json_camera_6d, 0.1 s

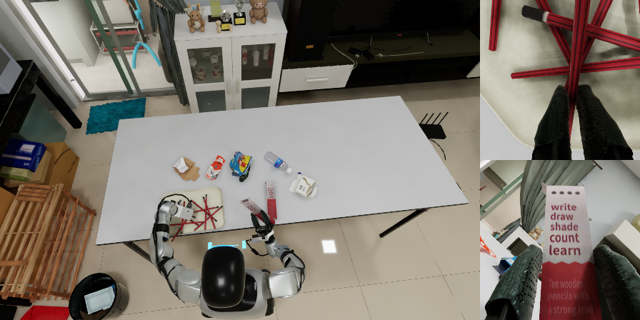R 77 237 1121, -42 -91 -2, 74 -33 -59, 42. L -296 251 1217, 2 27 96, -27 93 -26, 5. Camera 1185, 0 -54 -84
{"right": {"position": [0.077, 0.237, 1.121], "rotation": [-0.528, 0.261, -0.808, 0.736, -0.334, -0.589], "gripper": 0.042}, "left": {"position": [-0.296, 0.251, 1.217], "rotation": [0.962, 0.257, -0.087, -0.271, 0.928, -0.256], "gripper": 0.005}}

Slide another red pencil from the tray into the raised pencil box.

{"right": {"position": [0.077, 0.237, 1.121], "rotation": [-0.530, 0.261, -0.807, 0.735, -0.333, -0.590], "gripper": 0.000}, "left": {"position": [-0.277, 0.247, 1.200], "rotation": [0.983, 0.181, 0.022, -0.168, 0.947, -0.273], "gripper": 0.001}}
